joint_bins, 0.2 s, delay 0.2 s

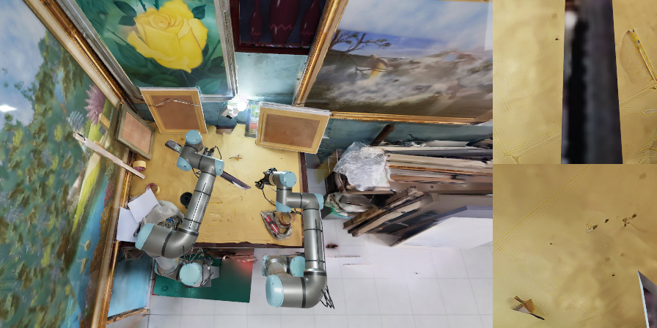R joints 84 -104 108 -113 -66 -50, 485 -110 344, 33 37 -87, -74 67 0, 70. L joints 70 -75 70 -84 -90 -81, 603 225 334, -3 1 -100, -88 48 3, 33. Camera -1 -1 1759, 38 -2 -93, -5 -100 0

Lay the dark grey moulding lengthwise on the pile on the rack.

128 128 128 128 128 128 206 121 136 131 117 113 130 0
